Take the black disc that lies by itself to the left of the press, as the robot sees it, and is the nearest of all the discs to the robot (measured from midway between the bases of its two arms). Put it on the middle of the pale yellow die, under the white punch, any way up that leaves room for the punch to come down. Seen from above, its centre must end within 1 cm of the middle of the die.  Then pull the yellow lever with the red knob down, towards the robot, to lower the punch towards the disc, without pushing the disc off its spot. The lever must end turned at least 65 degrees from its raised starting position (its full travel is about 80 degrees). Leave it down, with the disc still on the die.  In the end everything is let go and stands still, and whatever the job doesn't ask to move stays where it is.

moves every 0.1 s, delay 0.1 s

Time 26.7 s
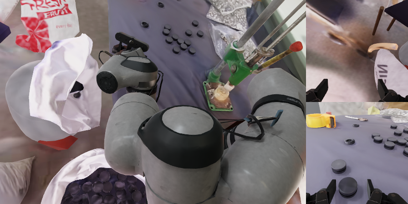C555 R530669417529544585595498468060e535578269 L353576226473589537581500558089e459525119

R496498499
R496498499
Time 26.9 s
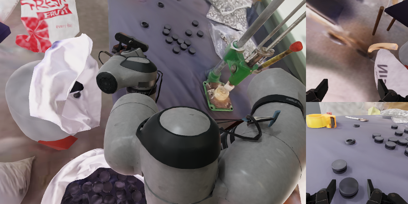C555 R530669418529543585595499469060e535579269 L353576226473589537581500558089e459525119

R497498499
R497498499
R497498499
R497498499
R497498499
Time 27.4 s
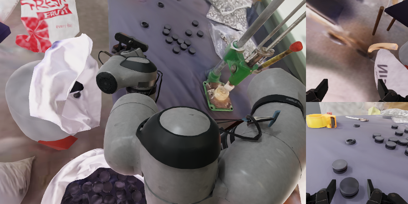C555 R530669418529543585595499469060e535579269 L353576226473589537581500558089e459525119

R499498499
R500498499
